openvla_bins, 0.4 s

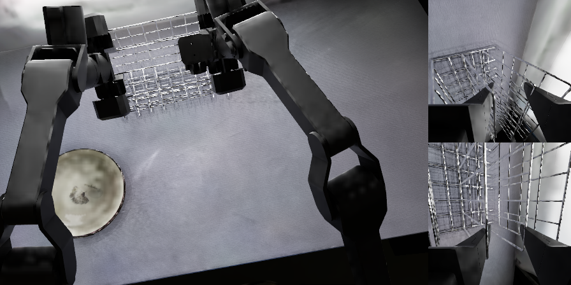R -7 -202 760, -28 -21 94, -20 -94 -27, 37. L -196 -156 749, 15 -29 95, -22 -94 -25, 39. Camera 757, 0 -35 -94

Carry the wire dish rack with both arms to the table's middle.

127 129 134 128 128 128 0 128 129 133 128 128 128 0
